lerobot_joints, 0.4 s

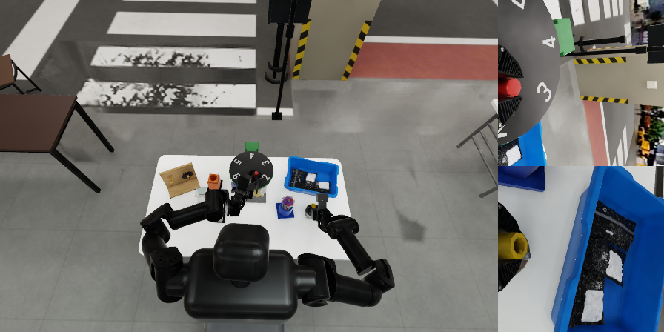R joints 6 -59 12 -107 -69 39 -19, 442 -379 94, 61 6 -79, 9 -100 0, 24. L joints -50 33 -66 -122 74 28 58, 509 -53 347, 85 -40 -34, -42 -91 1, 19. Camera -106 -16 1473, 51 0 -86, 2 -100 1
{"right_j1.pos": 6.1, "right_j2.pos": -59.0, "right_j3.pos": 12.4, "right_j4.pos": -107.3, "right_j5.pos": -69.5, "right_j6.pos": 39.2, "right_j7.pos": -19.1, "right_grip.pos": 25, "left_j1.pos": -49.7, "left_j2.pos": 33.5, "left_j3.pos": -65.6, "left_j4.pos": -122.1, "left_j5.pos": 74.0, "left_j6.pos": 27.5, "left_j7.pos": 57.9, "left_grip.pos": 20}

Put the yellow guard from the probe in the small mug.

{"right_j1.pos": 5.1, "right_j2.pos": -57.0, "right_j3.pos": 14.6, "right_j4.pos": -104.7, "right_j5.pos": -66.7, "right_j6.pos": 37.8, "right_j7.pos": -17.5, "right_grip.pos": 11, "left_j1.pos": -49.7, "left_j2.pos": 33.5, "left_j3.pos": -65.6, "left_j4.pos": -122.1, "left_j5.pos": 74.0, "left_j6.pos": 27.5, "left_j7.pos": 58.0, "left_grip.pos": 14}
